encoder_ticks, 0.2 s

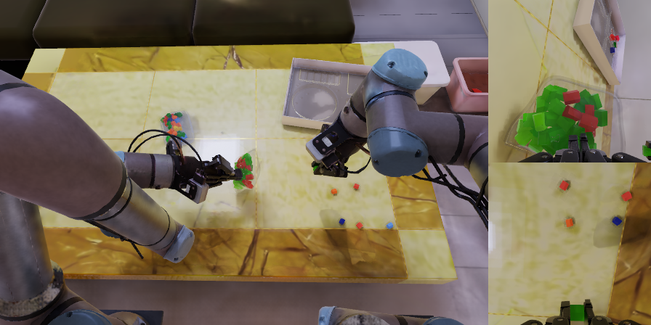R joints 84 -101 126 -111 -74 -101, 373 -136 163, -5 28 -96, -100 -9 2, 15. L joints 62 -62 147 -224 -129 -241, 384 56 106, 21 -84 -50, 12 -49 87, 4. Camera 1 -1 857, 49 5 -87, 2 -100 -4
3006,901,3483,791,1201,897,15,2749,1338,3717,-505,578,-692,4

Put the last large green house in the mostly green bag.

3124,954,3379,831,1283,930,0,2749,1338,3717,-505,578,-692,0
